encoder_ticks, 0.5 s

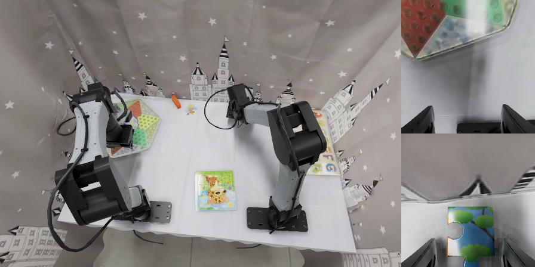R joints 22 112 61 -6 18 26, 432 -114 19, 60 -10 -80, -16 -99 1, 54. L joints 21 76 61 -76 0 21, 189 306 131, -2 0 -100, 0 -100 0, 55. Camera -120 20 827, 47 3 -88, 6 -100 0
2296,3317,2737,1977,2258,2341,54,2292,2908,2745,1178,2045,2292,55

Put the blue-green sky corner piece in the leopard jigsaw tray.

2294,3328,2735,1982,2257,2341,55,2292,2908,2745,1178,2045,2292,55
